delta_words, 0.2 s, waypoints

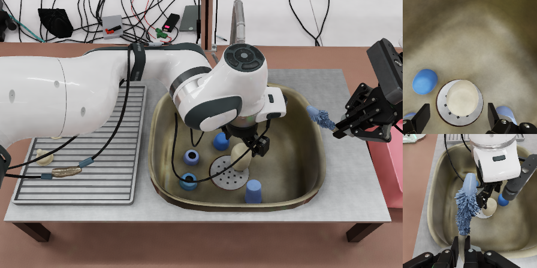R 280 556 386, -57 82 0, 0 0 100, 12. L 105 743 468, 10 99 12, 76 0 -65, 81. Camera 873, 0 83 56, 100 0 0

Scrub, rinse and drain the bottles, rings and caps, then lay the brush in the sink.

R right 0 tipaway 0 close 12 L right 4 down 38 away 1 tipaway 0 open 1
